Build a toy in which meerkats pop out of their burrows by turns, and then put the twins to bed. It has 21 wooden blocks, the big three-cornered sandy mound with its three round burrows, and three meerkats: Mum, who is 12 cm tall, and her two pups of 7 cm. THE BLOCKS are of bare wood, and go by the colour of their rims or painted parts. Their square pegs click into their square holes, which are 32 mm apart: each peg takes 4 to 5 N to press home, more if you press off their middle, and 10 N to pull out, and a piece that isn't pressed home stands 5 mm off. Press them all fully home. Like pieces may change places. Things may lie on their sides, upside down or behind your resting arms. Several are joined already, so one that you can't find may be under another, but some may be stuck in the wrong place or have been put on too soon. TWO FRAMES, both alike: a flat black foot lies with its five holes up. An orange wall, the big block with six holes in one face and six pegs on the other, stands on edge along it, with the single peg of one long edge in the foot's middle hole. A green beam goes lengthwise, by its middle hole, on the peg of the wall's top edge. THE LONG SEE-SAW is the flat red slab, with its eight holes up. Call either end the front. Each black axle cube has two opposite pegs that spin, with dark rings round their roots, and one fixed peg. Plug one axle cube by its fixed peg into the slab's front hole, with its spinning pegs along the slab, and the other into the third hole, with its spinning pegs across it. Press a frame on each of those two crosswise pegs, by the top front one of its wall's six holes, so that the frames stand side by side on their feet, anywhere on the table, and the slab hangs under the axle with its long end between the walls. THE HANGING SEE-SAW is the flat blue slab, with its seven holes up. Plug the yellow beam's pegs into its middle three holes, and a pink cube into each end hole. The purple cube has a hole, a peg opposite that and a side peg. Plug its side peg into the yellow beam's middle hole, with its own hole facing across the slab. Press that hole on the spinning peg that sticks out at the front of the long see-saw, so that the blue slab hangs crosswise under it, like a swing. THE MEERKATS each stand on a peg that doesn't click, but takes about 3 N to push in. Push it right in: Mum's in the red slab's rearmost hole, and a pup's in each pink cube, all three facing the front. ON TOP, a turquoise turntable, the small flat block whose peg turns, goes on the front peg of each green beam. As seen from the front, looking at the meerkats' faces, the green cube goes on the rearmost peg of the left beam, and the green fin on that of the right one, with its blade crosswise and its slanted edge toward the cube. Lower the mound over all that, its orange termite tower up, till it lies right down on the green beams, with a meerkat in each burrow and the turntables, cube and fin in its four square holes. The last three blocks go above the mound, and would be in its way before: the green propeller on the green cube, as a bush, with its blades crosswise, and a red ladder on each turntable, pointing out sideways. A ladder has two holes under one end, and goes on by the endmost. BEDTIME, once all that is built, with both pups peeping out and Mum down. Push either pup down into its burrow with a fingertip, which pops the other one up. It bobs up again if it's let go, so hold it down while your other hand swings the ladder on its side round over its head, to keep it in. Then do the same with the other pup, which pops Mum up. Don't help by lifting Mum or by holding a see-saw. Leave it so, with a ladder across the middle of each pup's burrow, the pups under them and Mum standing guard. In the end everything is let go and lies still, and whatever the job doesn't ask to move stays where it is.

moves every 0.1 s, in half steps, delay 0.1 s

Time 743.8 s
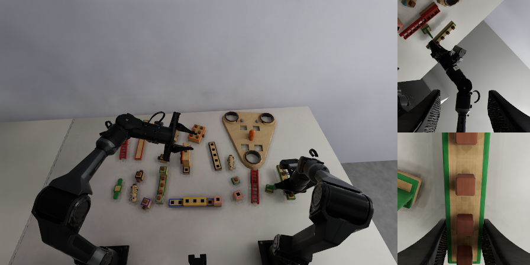C553 R592714333501600502600499508031 L495646354588546509525438574046

R503526500
R503524502
R503516502
R503512502
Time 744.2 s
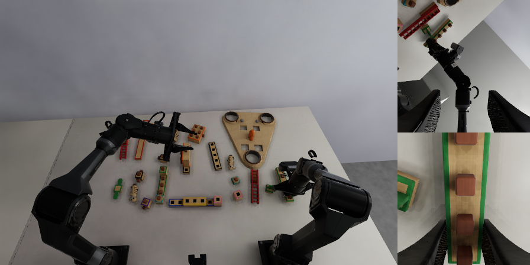C553 R592718333499600500600501507031 L495646354588546509525438574046

R503514502
R503512502
R503514502
R506514502
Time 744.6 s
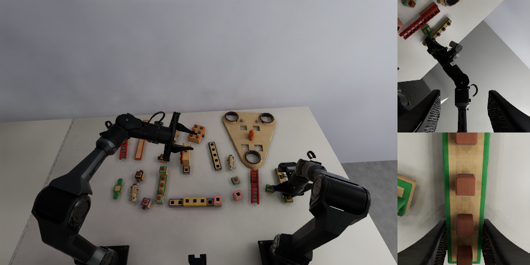C553 R592720333499600501600501507031 L495646354588546509525438574046

R504512501
R504508501
R503506500
R503504500
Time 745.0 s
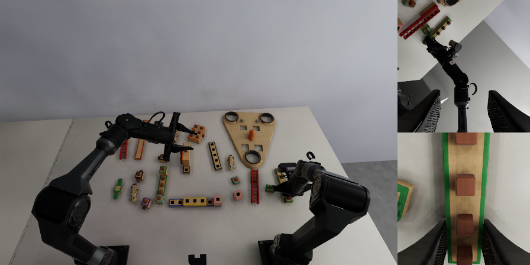C553 R592721333499600502600501507031 L495646354588546509525438574046

R502504497
R502504497
R502504497
R504504498
R502504497
R502504497
R502504497
R501504498
R502504497
R502504497
R502504497498502499520 L498522496501500508500
R502504497498502499520 L493542493503502517500
R501504498498500499516 L485566489505502528500
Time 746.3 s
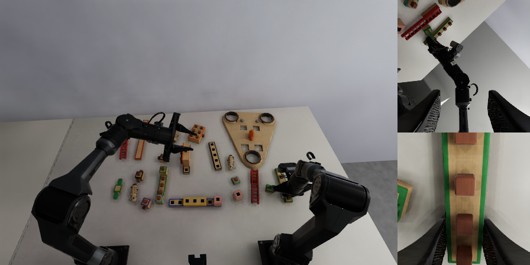C553 R592722333499600502600501507041 L494647353587548509527439574046

L482578487507504535500
L487562491507504527500
L483564490509504529500
L477568488511506530500
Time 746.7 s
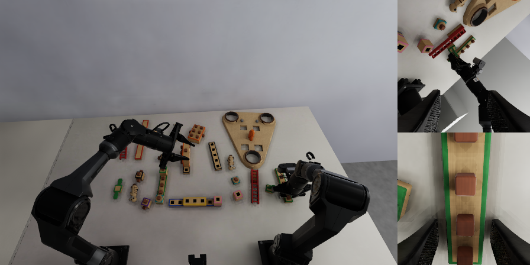C553 R592722333499600501600501506050 L491659350578562506540443572046

L480558490510504527500
L474562491512506528500
L471566489514508532500
L477552494511508525500
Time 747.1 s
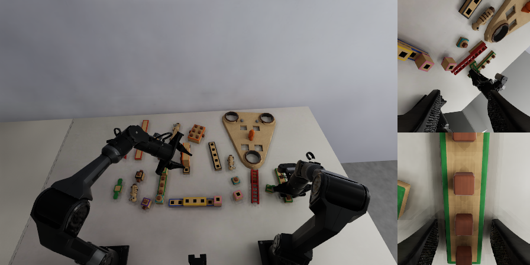C553 R592722333499600501600500506050 L487668347569572506550447568046

R500488500 L471554492513510529500
R500476500 L465560490517512532500
R501458498 L458568487518516537500
R503442500 L455568487519518538500
